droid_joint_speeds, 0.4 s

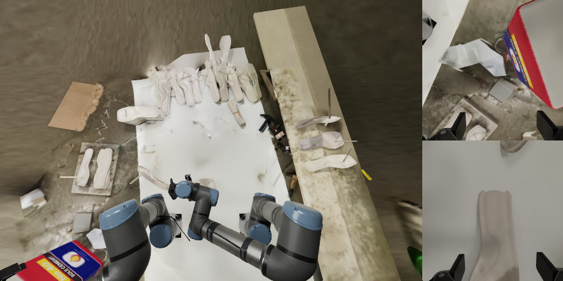R joints -15 -90 -126 -54 91 -26, 236 116 97, -1 0 -100, 98 18 -1, 87. L joints 23 -86 -69 -115 90 -104, -40 693 497, -1 0 -100, -59 81 0, 87. Camera 286 -2 1215, 21 0 -98, 0 -100 0

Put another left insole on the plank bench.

[0.01, -0.18, -0.12, 0.30, 0.00, 0.03, 0.00, 0.00, 0.00, 0.00, 0.00, 0.00, 0.00, 0.00]
